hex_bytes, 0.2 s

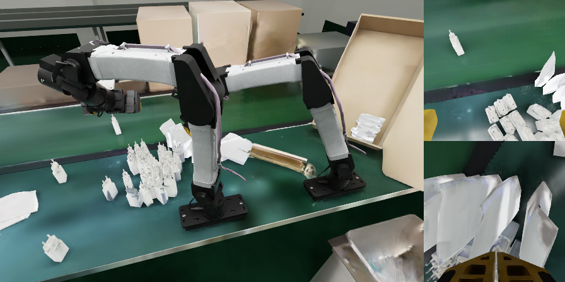R -71 485 617, -32 90 29, 72 43 -55, 0. L -284 350 575, -4 68 73, 100 -1 7, 94. Camera 613, 0 65 76, 100 0 0

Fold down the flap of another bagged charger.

8088498647F58027F6FFF800800800800800800000
